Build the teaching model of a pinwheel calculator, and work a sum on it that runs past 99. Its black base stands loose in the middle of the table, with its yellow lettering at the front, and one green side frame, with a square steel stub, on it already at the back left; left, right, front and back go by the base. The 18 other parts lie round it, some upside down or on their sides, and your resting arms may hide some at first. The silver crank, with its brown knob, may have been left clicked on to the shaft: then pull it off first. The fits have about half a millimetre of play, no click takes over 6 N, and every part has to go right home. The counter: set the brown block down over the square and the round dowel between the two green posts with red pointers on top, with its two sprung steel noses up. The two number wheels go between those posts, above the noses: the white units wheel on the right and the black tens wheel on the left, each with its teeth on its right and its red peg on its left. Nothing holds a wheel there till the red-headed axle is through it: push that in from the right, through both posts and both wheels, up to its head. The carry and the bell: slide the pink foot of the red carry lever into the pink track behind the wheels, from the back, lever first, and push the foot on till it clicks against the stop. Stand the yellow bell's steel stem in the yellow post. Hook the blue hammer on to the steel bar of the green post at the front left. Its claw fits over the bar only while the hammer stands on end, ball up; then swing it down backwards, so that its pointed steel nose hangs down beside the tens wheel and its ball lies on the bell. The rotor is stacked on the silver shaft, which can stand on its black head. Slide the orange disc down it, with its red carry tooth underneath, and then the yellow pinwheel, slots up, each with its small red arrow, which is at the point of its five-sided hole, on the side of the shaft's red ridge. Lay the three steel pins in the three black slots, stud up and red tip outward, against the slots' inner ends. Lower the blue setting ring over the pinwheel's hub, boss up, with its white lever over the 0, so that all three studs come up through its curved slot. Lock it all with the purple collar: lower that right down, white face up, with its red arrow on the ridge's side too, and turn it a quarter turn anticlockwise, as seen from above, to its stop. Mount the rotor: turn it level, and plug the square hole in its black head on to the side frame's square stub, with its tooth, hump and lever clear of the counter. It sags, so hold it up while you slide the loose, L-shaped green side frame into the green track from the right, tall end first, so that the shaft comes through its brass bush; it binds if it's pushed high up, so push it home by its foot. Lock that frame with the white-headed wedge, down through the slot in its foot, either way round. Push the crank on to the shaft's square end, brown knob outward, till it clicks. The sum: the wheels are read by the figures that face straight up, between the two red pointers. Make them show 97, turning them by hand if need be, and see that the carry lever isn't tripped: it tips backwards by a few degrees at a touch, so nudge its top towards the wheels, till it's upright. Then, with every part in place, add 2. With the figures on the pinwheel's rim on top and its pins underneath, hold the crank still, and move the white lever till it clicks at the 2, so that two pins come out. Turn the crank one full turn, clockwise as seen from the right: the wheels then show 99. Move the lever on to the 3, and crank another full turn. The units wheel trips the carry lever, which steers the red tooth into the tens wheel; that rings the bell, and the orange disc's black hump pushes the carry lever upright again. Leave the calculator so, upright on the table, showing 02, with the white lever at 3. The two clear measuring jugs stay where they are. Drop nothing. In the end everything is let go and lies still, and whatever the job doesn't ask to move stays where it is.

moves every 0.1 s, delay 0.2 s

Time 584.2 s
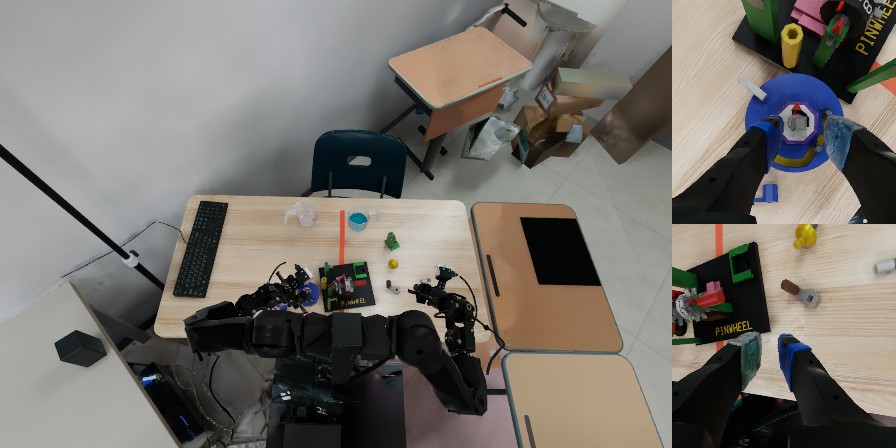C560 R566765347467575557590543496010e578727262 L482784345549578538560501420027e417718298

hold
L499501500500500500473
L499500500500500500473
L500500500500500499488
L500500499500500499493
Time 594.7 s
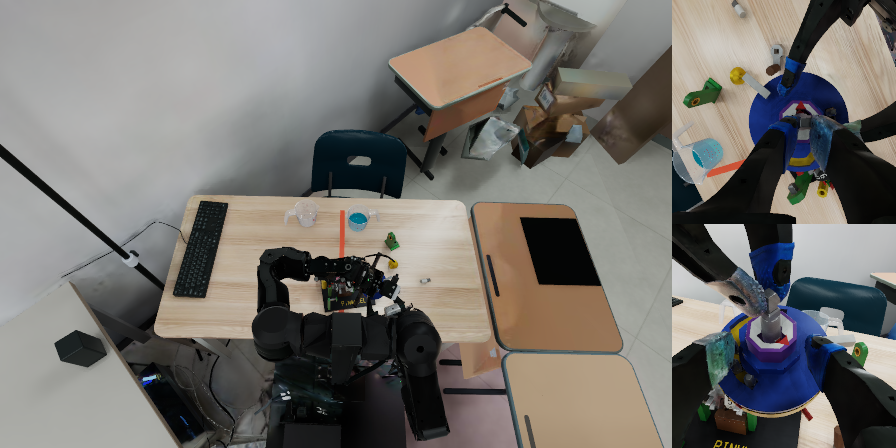C560 R532754344465492593594500535045e555729249 L532752334546588511455533417009e459718342

R500500500500500500460
R500500500500500500460
R500500500500499500469
R500500500500499500469
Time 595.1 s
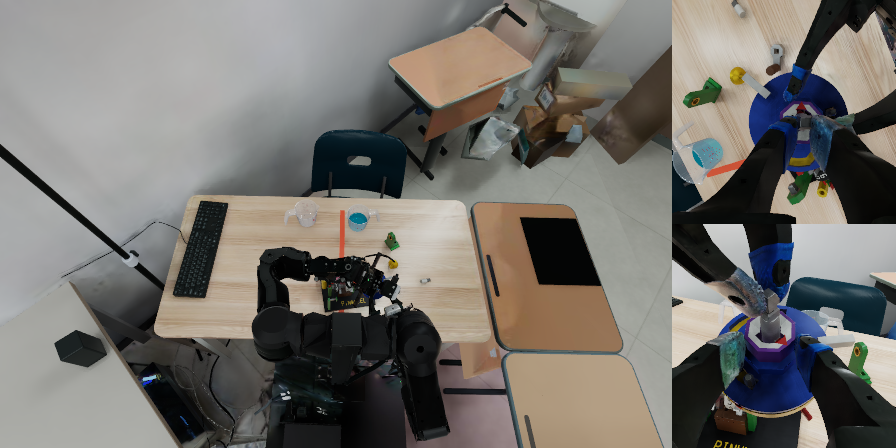C560 R532754344465492593594500535031e555729249 L532752334545588511455533417009e459718342

R500500500500500500469
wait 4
R500501501
hold
R499501501501494498490 L500500500500501500493
R499501500501487495490
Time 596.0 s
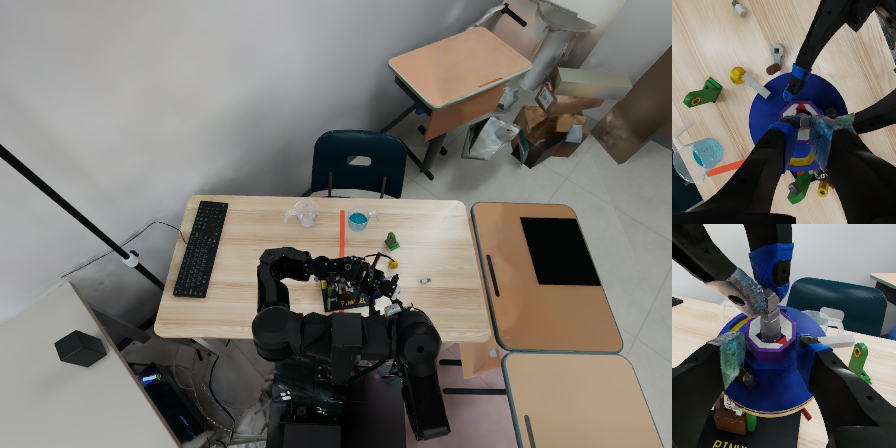C560 R532754344465492593594500535031e556729250 L532752335545588511455533417009e459718342

R500501500502484493490 L501500499500502500493
R500501499502485493490 L501500499500503500493
R499501499502485493490 L501500499499503501493
R499501499502484492490
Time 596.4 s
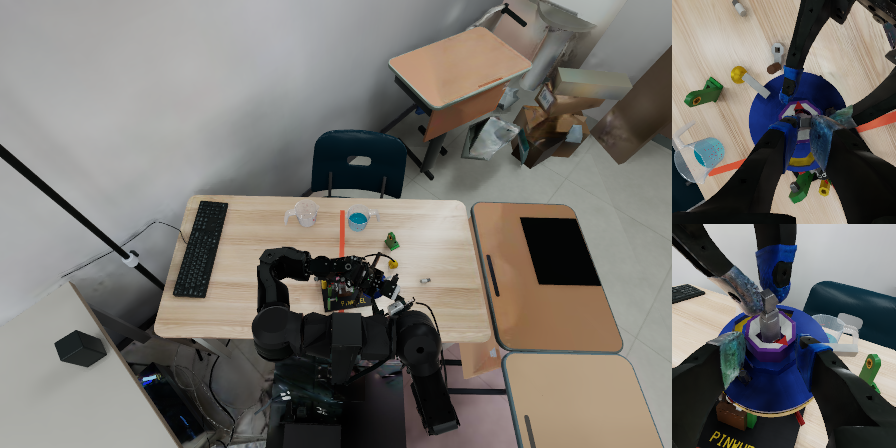C560 R531754344452493587588495548031e562730252 L532752335545588511455533417009e459717342

R500501500503484492490 L501500500500503501493
R499501499503484493490 L501500499500503501493
R500501499502484493490
R500501499502484493490 L500500499500503500493e499493502
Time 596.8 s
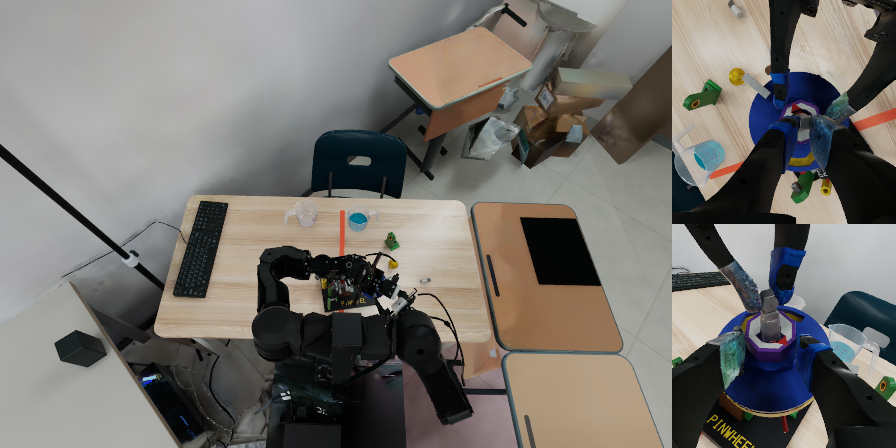C560 R531754344432497573573483567031e572729259 L531752335544589509452532418009e459717343

R499501499502484493490 L500500499500503501493e499493503
R499501499502485493490e525491525 L500500499499503501493
R499501499502485493490e526488526
R499501499502484493490 L501499499500502501493
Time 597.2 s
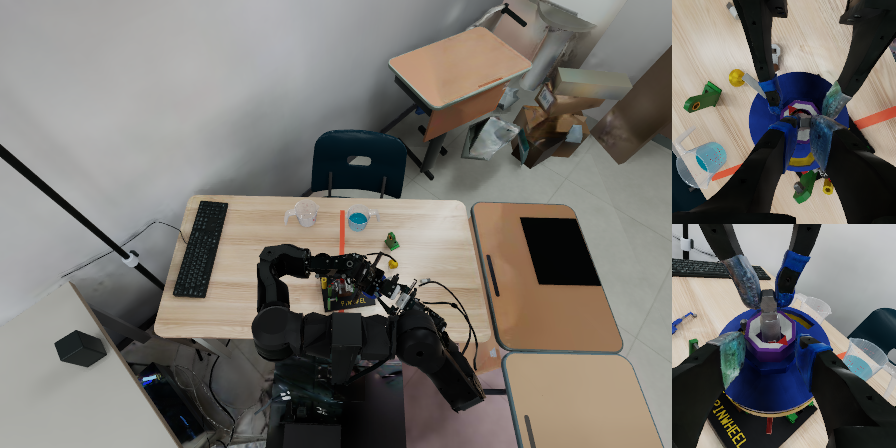C560 R530755344417502556554475580031e579728266 L531752335544590508450532420009e459715343

R500500499502484494490 L501499499500503501493
R500501499502485494490 L501499499500503500493
R500501499502485493490e514489526 L501500499499502500493
R500501499502485493490e514488528 L501500499499502501493
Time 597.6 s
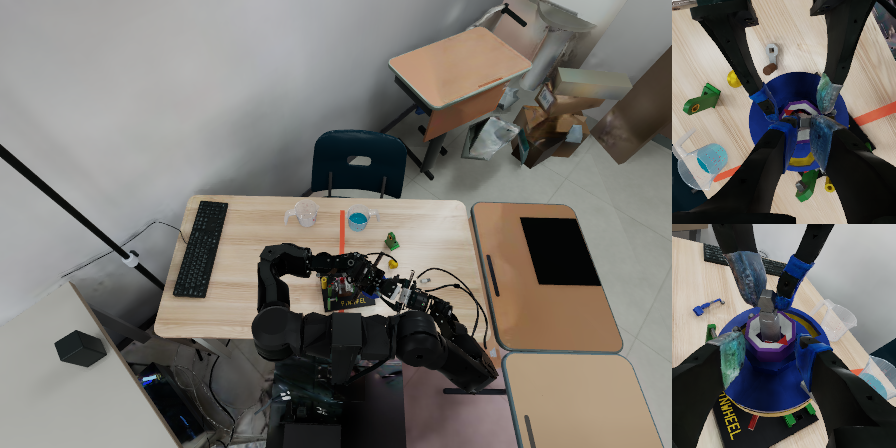C560 R530755344408509537533468589031e587725276 L531752335543590507447531421009e460715344

R500501499502485493490 L501499499499503501493
R499501499502485494490 L500500500500503501493
R500501500502485493490
R500501500502485493490e504493525 L501499500500502501493
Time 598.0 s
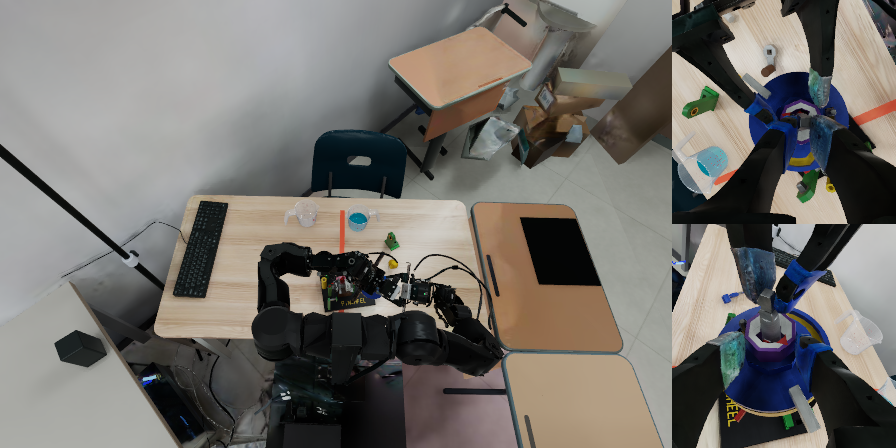C560 R530755343403518517509463592031e591722286 L531752335542591505445530422009e460714344

R500501500502485494490e504491526 L501499500500503501493
R501501499502485493490 L501499499500503500493
R500501499502485493490 L500500500499502500493
R498500499502485494490 L499500500500502501493e500493502
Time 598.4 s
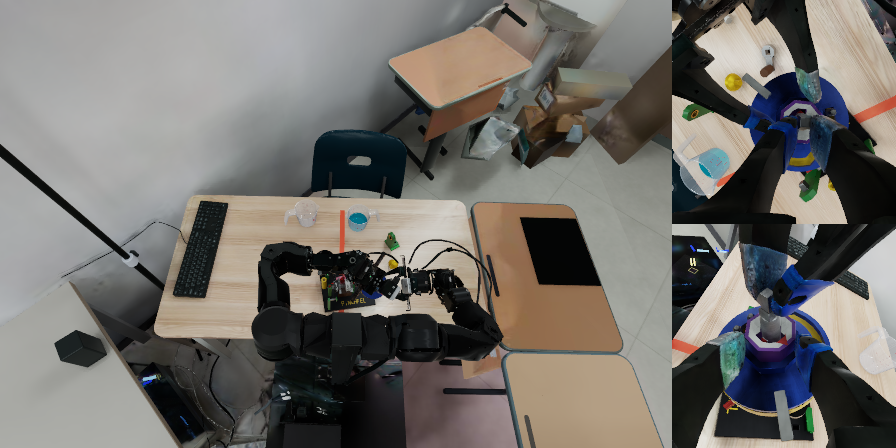C560 R530755343404528496485460591031e592720296 L531752335541591504443529423009e460713344

R498500500501491497490 Le500493502
R498500500
R498502499
R498501499
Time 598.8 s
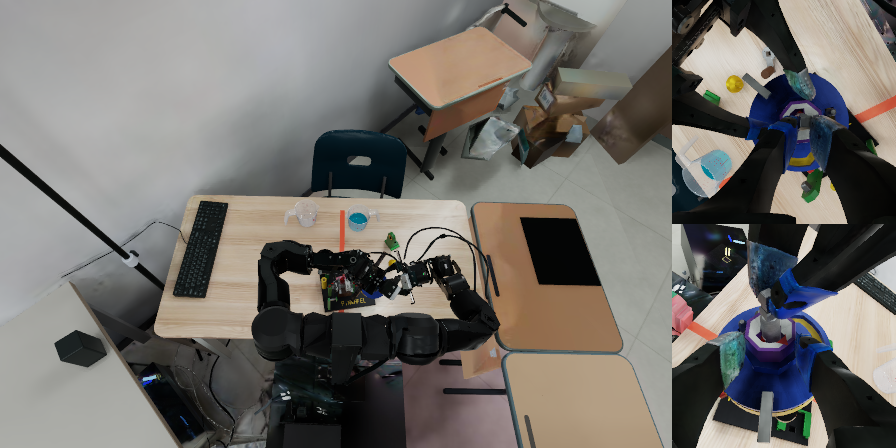C560 R530755342408535482468460586031e592719302 L531752335541591504442529424009e460712345

R498501499
R499501499
hold
hold
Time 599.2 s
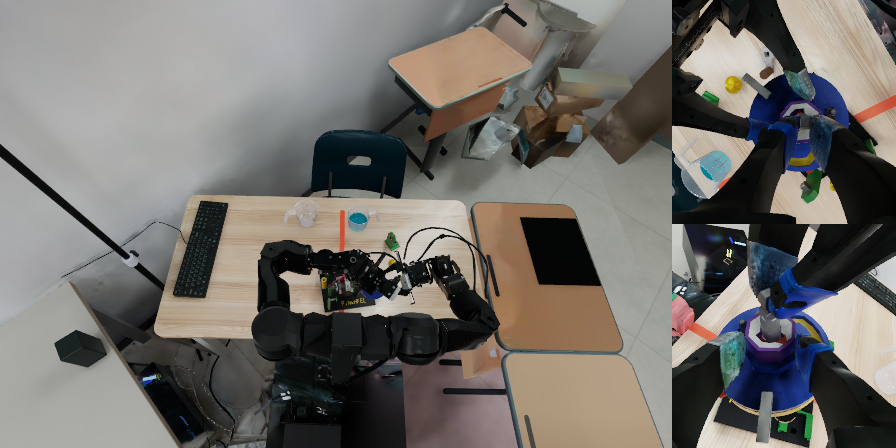C560 R530755342408535482468460586031e592719302 L531752335541591503442529424009e460712345

hold
L500500500500500500514
L500500501500500500512
L499501502500499501508
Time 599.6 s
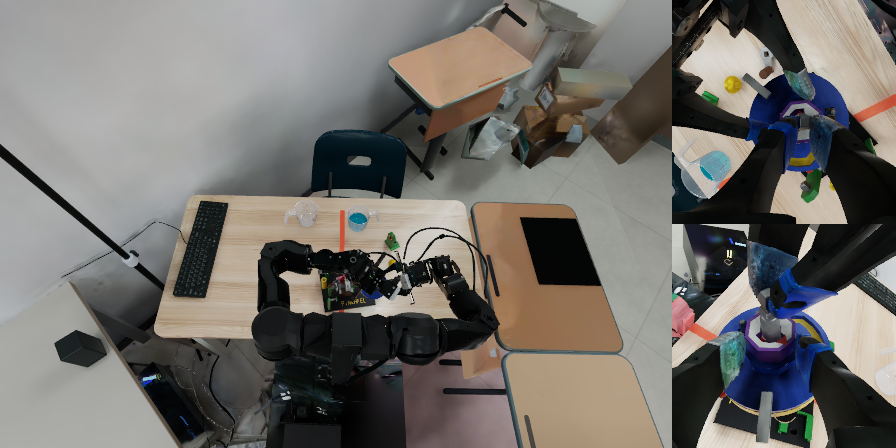C560 R530755342408535481468461586031e592720302 L531752335541591503441529425010e460712345

R498492502500501504490 L496503503
R499493501500501503490 L497503502
R499496500 L498502502
R500498499 L498502501
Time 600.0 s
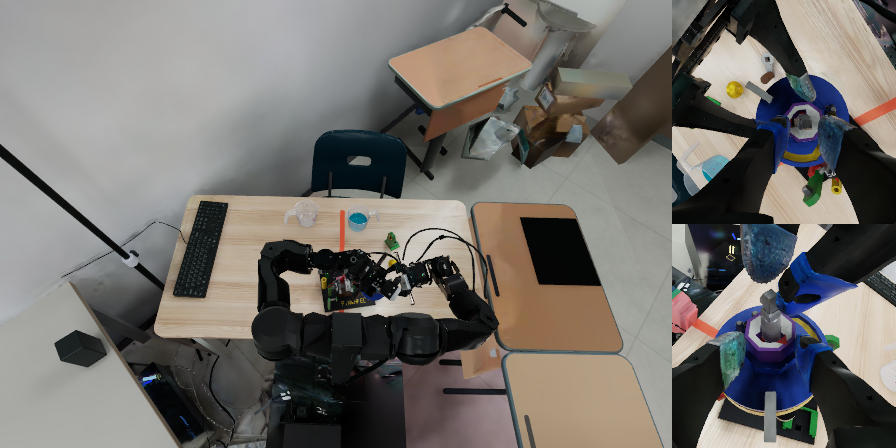C560 R530757342409536482468462586031e591720302 L531751334542591502441529425019e460712345

hold
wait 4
L493488500
L487475500
L479472504500493497500
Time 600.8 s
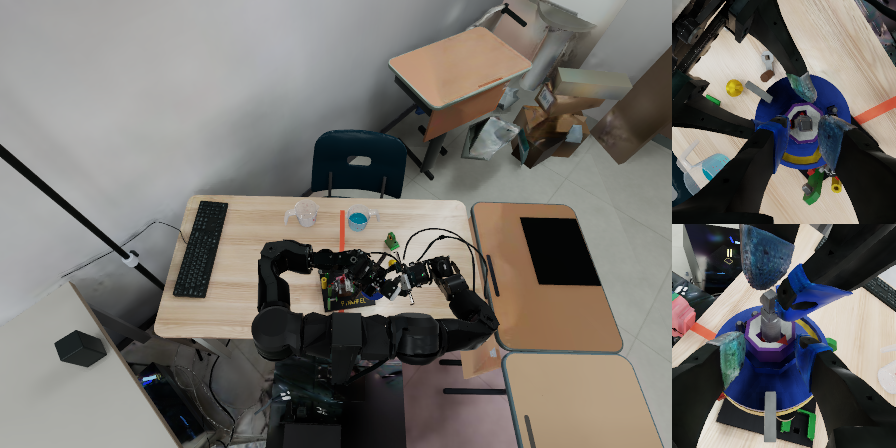C560 R530756342408535482468461587031e592720302 L531751334541591501440528425019e459711345

L473478505499486495500
L472492506497483494500
L476501505496484493500
L478507504495483493500
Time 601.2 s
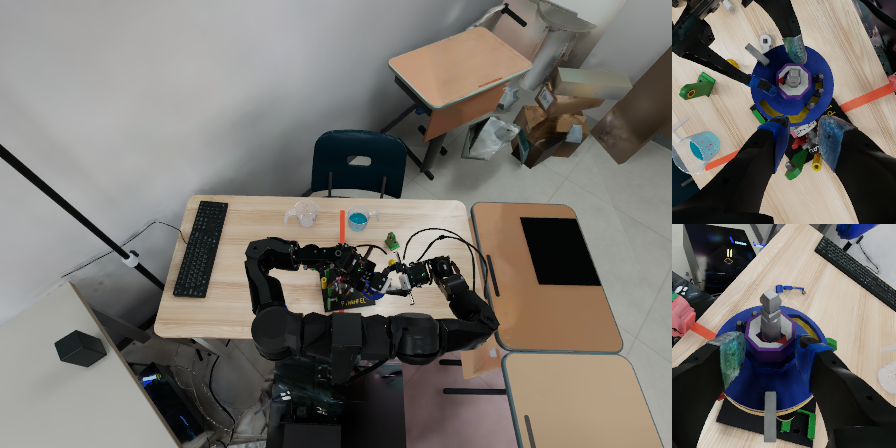C560 R530756342408535482468461587031e592720302 L522743335544590505452527416019e450708343

L479508504495483494500
L479509503495483494500
L479508504495482493500
L478508503494482493500
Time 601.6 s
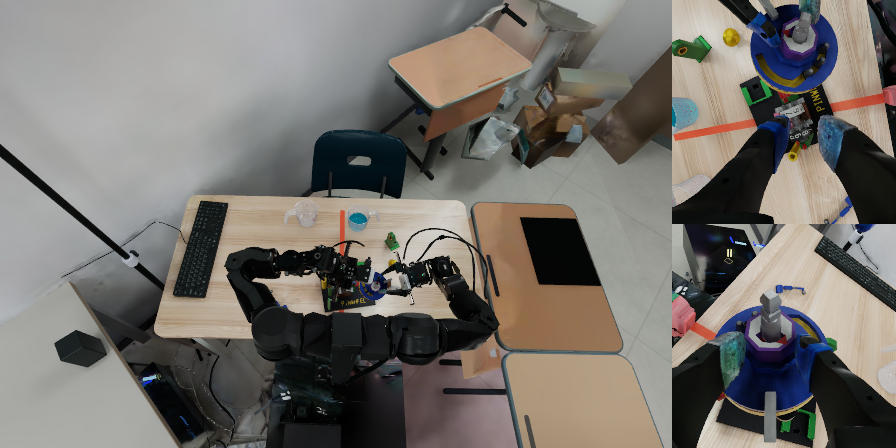C560 R530756342408535482468461587031e592720302 L516744337549587509474525407019e439711337

L478508504495483494500
L478509504495483494500
L479509504495482494500
L478509504495482494500
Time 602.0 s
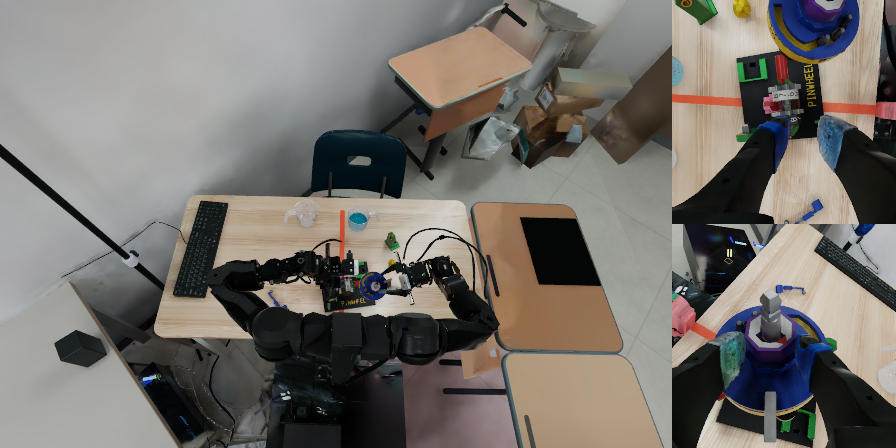C560 R530756342408535482468461587031e592720302 L508747340554583517504518402019e427713326

L478508504495483494500
L477508505495482494500e485497471
L478508504495482494500e488496472
L479509503494483494500
